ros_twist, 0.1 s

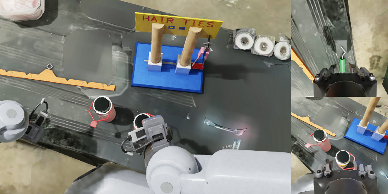R 287 7 203, 36 25 -90, 57 -82 0, 58. L 230 427 57, 8 38 -92, -98 22 1, 36. Camera 165 -23 1134, 21 6 -98, 26 -97 0

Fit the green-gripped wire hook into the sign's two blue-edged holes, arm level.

right_twist: {linear: {x: 0.000, y: 0.000, z: 0.000}, angular: {x: 0.00, y: 0.00, z: 0.00}}
right_gripper: {position: 0.058}
left_twist: {linear: {x: -0.006, y: -0.001, z: 0.001}, angular: {x: 0.00, y: 0.00, z: 0.00}}
left_gripper: {position: 0.036}
